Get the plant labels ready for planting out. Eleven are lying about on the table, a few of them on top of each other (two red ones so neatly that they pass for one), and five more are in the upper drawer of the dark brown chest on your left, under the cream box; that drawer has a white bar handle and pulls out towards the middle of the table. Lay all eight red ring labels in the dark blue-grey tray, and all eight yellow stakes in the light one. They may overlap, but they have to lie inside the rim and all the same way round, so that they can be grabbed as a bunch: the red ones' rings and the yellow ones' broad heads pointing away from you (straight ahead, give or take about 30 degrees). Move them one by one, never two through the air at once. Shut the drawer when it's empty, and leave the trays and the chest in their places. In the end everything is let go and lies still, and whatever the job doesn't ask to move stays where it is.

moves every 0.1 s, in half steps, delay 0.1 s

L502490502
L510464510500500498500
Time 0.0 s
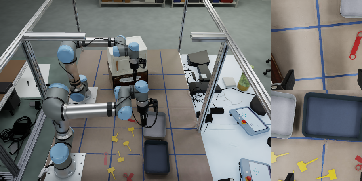C543 R506791485504600497504497400088 L495795601505600497491498400087

L519424523500498496500
L529376537500498492500
L532330553498496490500
L526288565498496488500
L514254576498494486500
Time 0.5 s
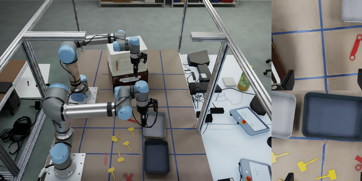C543 R506791485504600497504497400088 L498782605508600497492498400087

L506302560500496488500
L488288562500496486500
L470280563502496486500
L448264565502494484500
L453312551502496488500
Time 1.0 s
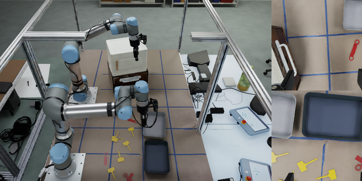C543 R506791485504600497504497400088 L498749615515599497494498400087

L437314548502496488500
L423324542502496488500
L413330536502496488500
L407344531502496488500
L415370522502496488500
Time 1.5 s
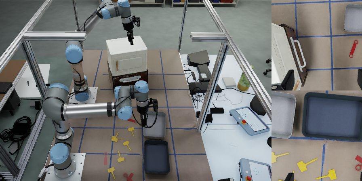C543 R506791485504600497504497400088 L488720622521598498497499400087

L432404516502496492500
L454438509502498494500
L472464505
L486482502
L494492500
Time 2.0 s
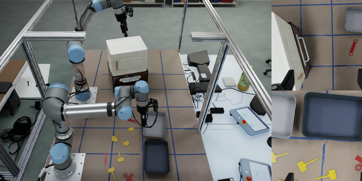C543 R506791485504600497504497400088 L479706625525597500498500400087

L496496500
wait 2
R500504502500502500500
R500520506500508500500
R498542512500516500500
R497570520502528500500
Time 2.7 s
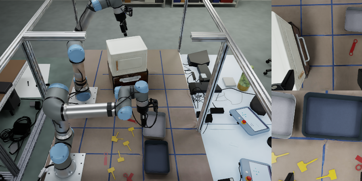C543 R506791485504600497503497400088 L478706625526597500498500400087

R493598526502538500500
R485624534502550502500
R477646539504560502500
R465664545504568502500
R453676547504572502500
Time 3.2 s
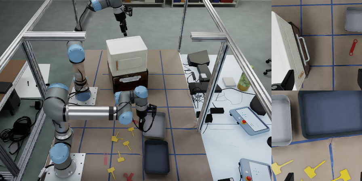C543 R505806489503600498482498402088 L478706625526597500498500400087

R439684550504576502500
R427688548504580502500
R415686546504580502500
R405678543502580502500
R399668537502576502500
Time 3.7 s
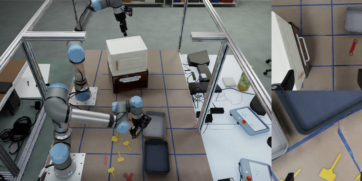C543 R496834496501600499445500416088 L478706625526597500498500400087

R399652533502570502500
R403634527502564502500
R411612521502556500500
R424590516502546500500
R442564512500534500500
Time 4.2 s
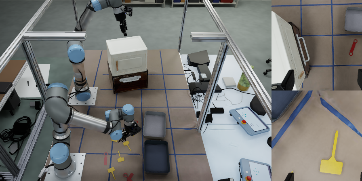C543 R482856500500600500419500441088 L478706625526597500498500400087

R462540507500522500500
R478524505500512500500
R488512502
R494506502
R496502502
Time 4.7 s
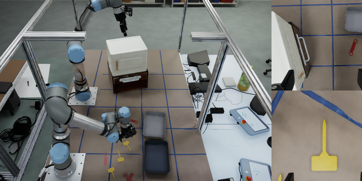C543 R476862501500600500413500451088 L478706625526597500498500400087

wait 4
R502528502
R500580504
R500606506
R498594504
R498568504
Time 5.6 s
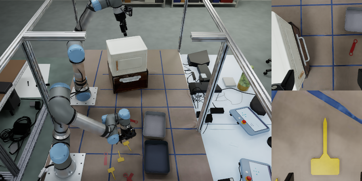C543 R476869502500600500413500451088 L478706625526597500498500400087

R498538502
R498520500
R500510500
R500504500
hold
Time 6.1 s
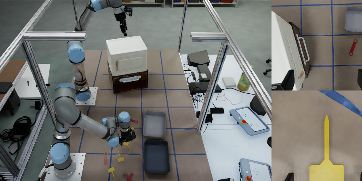C543 R476875502500600500413500451088 L478706625526597500498500400087

hold
hold
R500502500500500500460
R500502500500500500460
R500502500500500500460
hold
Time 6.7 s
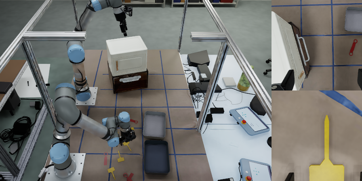C543 R476875502500600500413500451080 L478706625526597500498500400087

R500500500500500500460
R500500500500500500460
R500500500500500500460
R500500500500500500460
R500500500500500500460
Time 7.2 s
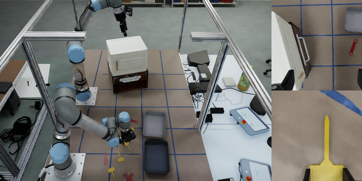C543 R476875502500600500413500451047 L478706625526597500498500400087

R500500500500500500460
R502498500500502500460
R510492502500508500490
R520484505502520500490
R534474511502532500490
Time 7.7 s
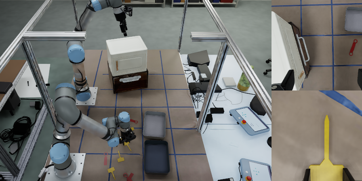C543 R476875502500600500412500452047 L478706625526597500498500400087

R550462517502544500490
R563450520502556502490
R571440524502568502490
R577430528502576502490
R581422530502582502490
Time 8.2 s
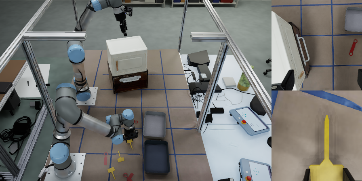C543 R484870504500600501403500474047 L478706625526597500498500400087

R583416532500586502490
R581410532500588502490
R577408530500586500490
R573408528500584500490
R565412526500580500490
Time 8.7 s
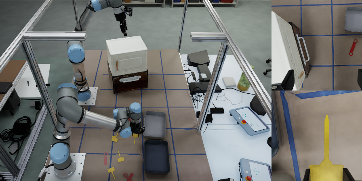C543 R495857509499600501402499518047 L478706625526597500498500400087

R557418522500572500490
R549428521500564500490
R538440517500552500490
R528454511500538500490
R518470507500524500490
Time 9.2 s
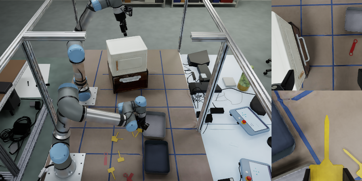C543 R504846512500600501415499552047 L478706625526597500498500400087

R510482504500514500490
R506490502500508500490
R504494502
R502496500
hold
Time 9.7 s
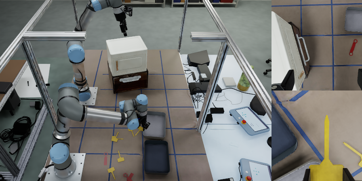C543 R505843513500600501419499559047 L478706625526597500498500400087

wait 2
R504500502
R516504506500510500490
R532514511500522500490
R551526519500536500490
R569538524500550500490
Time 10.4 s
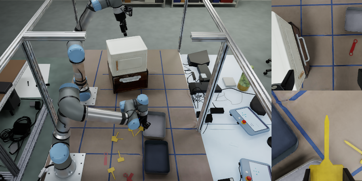C543 R507844514500600501422499562047 L478706625526597500498500400087

R585550530500562500490
R597560535500574500490
R605572539500582500490
R609582543500588500490
R609590543500590500490
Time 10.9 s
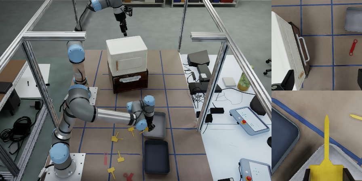C543 R519852518500600501446499584047 L478706625526597500498500400087

R605594543500590500490
R599594541500586500490
R589592538500580500490
R575584534500570500490
R561572526500558500490
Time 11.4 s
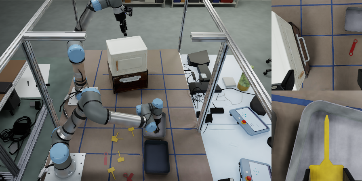C543 R535865524500600501489499599047 L478706625526597500498500400087

R545554521500542500490
R528536513500528500490
R516520510500516500490
R508510506500508500490
R504504504
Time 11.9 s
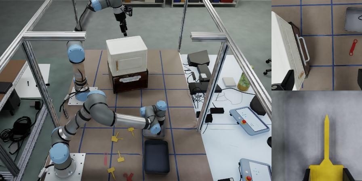C543 R541873527500600500510500599047 L478706625526597500498500400087

hold
hold
hold
hold
R500502500500500500540
R500502500500500500540
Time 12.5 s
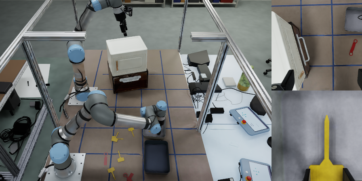C543 R541873527500600500511500599047 L478706625526597500498500400087

R500488500500500500540
R500476500500500500540
R500464500500500500534
R500454500500500500520
R500446500500500500505
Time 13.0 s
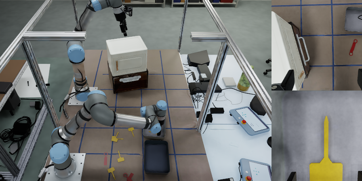C543 R541872527500600500511500599084 L478706625526597500498500400087

R500458500
R500468500
R502480500
R502486500
R502490500
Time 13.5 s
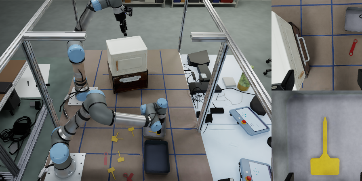C543 R541867527500600500511500599088 L478706625526597500498500400087

R502492500
R500494498
R500494498
R500496498
hold
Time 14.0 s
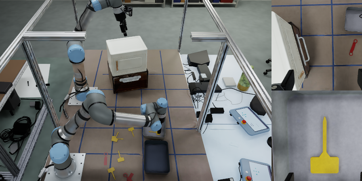C543 R541866527500600500511500599088 L478706625526597500498500400087

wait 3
R498500500500498500500
R494500502500494500500
R488498504500486500500
R480496509500476500500
R470494513500464500500
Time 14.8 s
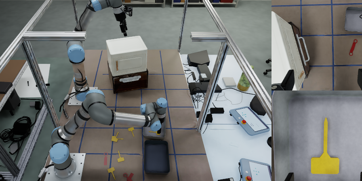C543 R541866527500600500509500600088 L478706625526597500498500400087

R458494517500454500500
R449492519500444500500
R441492522502436500500
R433490522502428500500
R425490524502420500500
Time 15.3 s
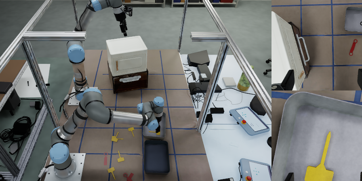C543 R535865529500600500484500599088 L478706625526597500498500400087

R419490524502414500500
R413490524500410498500
R409490525500406498500
R405492523500402498500
R401492521500400498500
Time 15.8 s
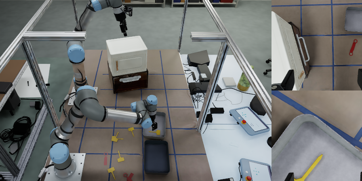C543 R523863532500600501443499582088 L478706625526597500498500400087

R400492517500400500500
R398494515500400500500
R400494513500402500500
R402496511500404500500
R404498511500406498500
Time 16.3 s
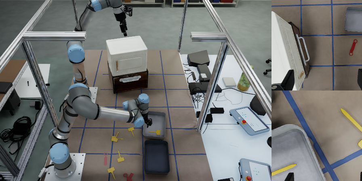C543 R508862534500600501410499543088 L478706625526597500498500400087

R408498509500410498500
R412500506500416498500
R420500504498422498500
R426500504498430500500
R436500502498438500500
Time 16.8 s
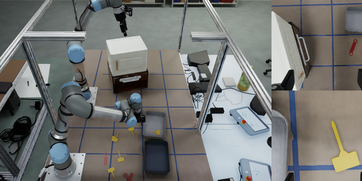C543 R494862535500600501400500499088 L478706625526597500498500400087

R446500502498448500500
R456500501500460500500
R468500501500470500500
R480500503500482500500
R488500502500490500500
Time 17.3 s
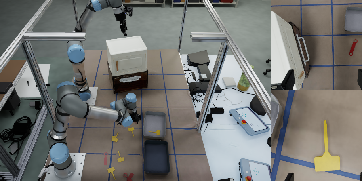C543 R487861535500600500403500474088 L478706625526597500498500400087

R494500502
R496500502
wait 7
R502530502
R500582506
R500610506
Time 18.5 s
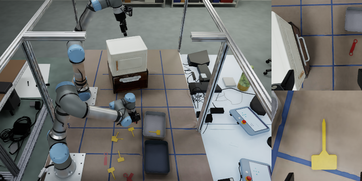C543 R486862536500600500404500471088 L478706625526597500498500400087

R498600504
R496572502
R496542500
R498522500
R498512500
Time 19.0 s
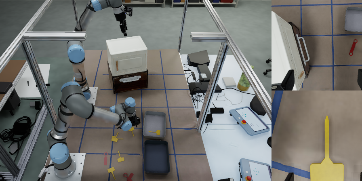C543 R486874536500600500404500471088 L478706625526597500498500400087

R498508500
R498506500
R498504500
hold
hold
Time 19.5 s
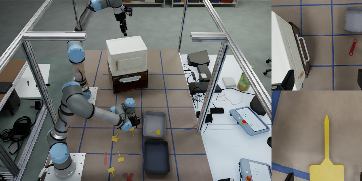C543 R485875536500600500404500471088 L478706625526597500498500400087

hold
hold
R500500498500500500460
R500500498500500500460
R500500498500500500460
hold
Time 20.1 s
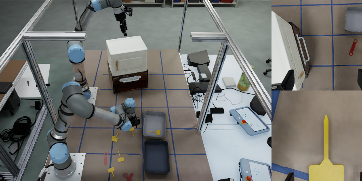C543 R485875536500600500404500471080 L478706625526597500498500400087

R502500500500500500460
R502500500500500500460
R502500500500500500460
R502500500500500500460
R502500500500500500460
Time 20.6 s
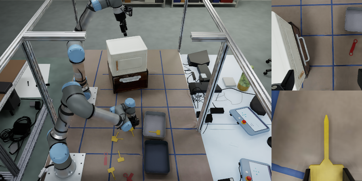C543 R485875536500600500404500471047 L478706625526597500498500400087

R502500500500500500460
R516488502500506500460
R550460507500520500490
R594420513500540502490
R635378516500560502490
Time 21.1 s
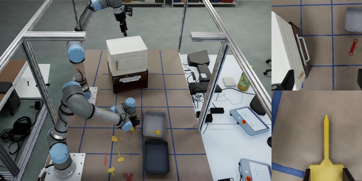C543 R487874537500600500404500473047 L478706625526597500498500400087

R654348514500574502490
R650338508500576502490
R622360503500564502490
R584400500500544500490
R550438499500528500490
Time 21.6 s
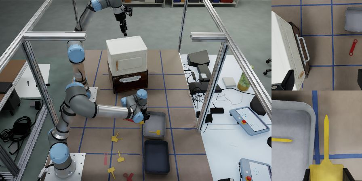C543 R507854539499600500400499507047 L478706625526597500498500400087

R526466497500514500490
R514482498500508500490
R508492498
R504496500
R504498500
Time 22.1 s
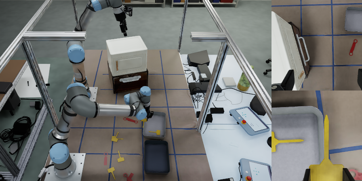C543 R512848538499600501401499516047 L478706625526597500498500400087

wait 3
R508502500500508500490
R514506502500518500490
R524512503500530500490
R532520505500542500490
R542526507500554500490
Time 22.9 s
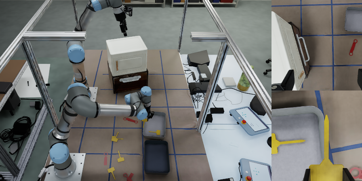C543 R514849539499600501402499522047 L478706625526597500498500400087

R550532509500564500490
R556538508500574500490
R562542508500582500490
R564548508500588500490
R568552508500592500490
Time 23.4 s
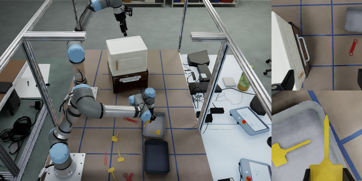C543 R521854540499600501415499553047 L478706625526597500498500400087

R568554508500594500490
R570556508500596500490
R568558508500596500490
R566558506500594500490
R562558504500592500490
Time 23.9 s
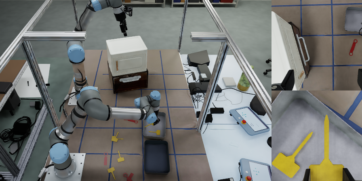C543 R531862541499600501451499587047 L478706625526597500498500400087

R558556504500586500490
R554552502500580500490
R548548503500570500490
R540540501500560500490
R532532501500548500490
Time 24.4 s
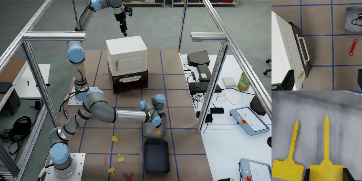C543 R539870542500600501492499600047 L478706625526597500498500400087

R522524499500536500490
R514516500500522500490
R510510500500514500490
R506504500500506500490
R504502500
